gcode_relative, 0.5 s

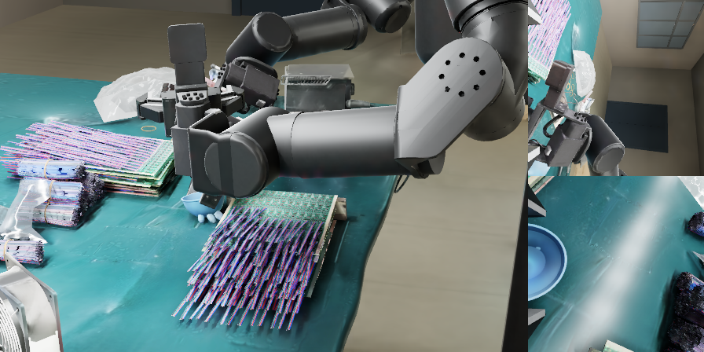R 345 135 23, 22 49 -84, 58 -76 -29, 88. L 330 192 223, 44 -90 -5, -89 -44 5, 107. Camera -139 1218 561, 30 -87 -38, -94 -33 0

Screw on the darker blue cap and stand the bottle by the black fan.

T1 G91 G1 X0.0 Y0.0 Z0.1 A0.0 B0.0 C0.0 S47.1
